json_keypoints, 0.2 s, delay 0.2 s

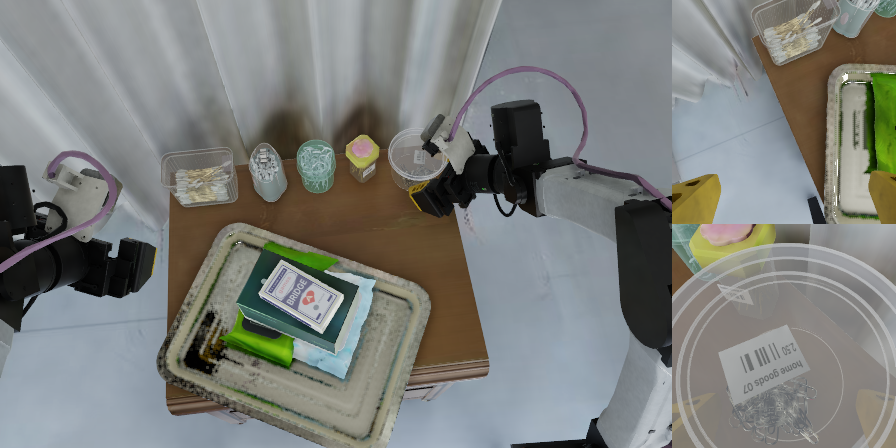R 453 -140 47, 43 64 -64, 81 -58 -4, 76. L 298 300 201, 50 -18 -85, -34 -94 0, 85. Camera 16 26 847, 41 -1 -91, -7 -100 -2
{"right": {"points": [401.2, -216.1, 123.6, 413.7, -111.7, 48.4, 491.9, -168.0, 45.0]}, "left": {"points": [238.2, 322.0, 303.0, 279.8, 250.7, 201.3, 315.5, 349.5, 200.9]}}

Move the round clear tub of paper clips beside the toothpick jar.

{"right": {"points": [404.7, -216.6, 99.0, 424.3, -116.1, 21.4, 496.8, -172.1, 21.4]}, "left": {"points": [238.3, 321.8, 303.1, 279.8, 250.7, 201.2, 315.5, 349.6, 201.0]}}
